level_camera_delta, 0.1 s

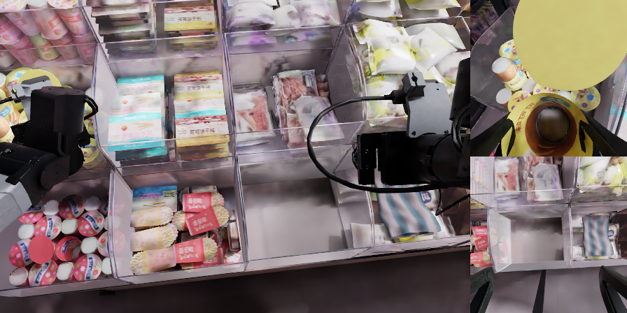R 238 443 219, -3 88 47, 100 0 6, 98. L -349 548 333, -53 54 65, 83 18 52, 61. Camera 945, 1 90 44, 100 -1 0

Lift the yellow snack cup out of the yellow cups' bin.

L530481482505516507496
